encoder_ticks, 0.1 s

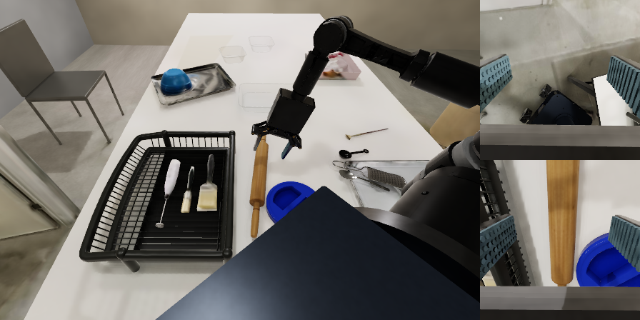R joints 9 -4 -113 99 86 65, 434 -428 110, 19 17 -97, -70 -66 -25, 83. L joints -56 1 -107 78 -126 119, 357 496 339, 33 2 -94, 61 -77 20, 84. Torso joints 135. Base. Head -39 46. Camera 95 -37 606, 54 -44 -72, -63 -78 0
2155,1998,767,3174,3021,2792,83,1406,2055,825,2935,619,3398,84,135,0,0,2048,1605,2571

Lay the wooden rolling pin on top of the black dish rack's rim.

2147,1998,765,3174,3013,2792,71,1406,2055,825,2935,619,3398,84,135,0,0,2048,1607,2571
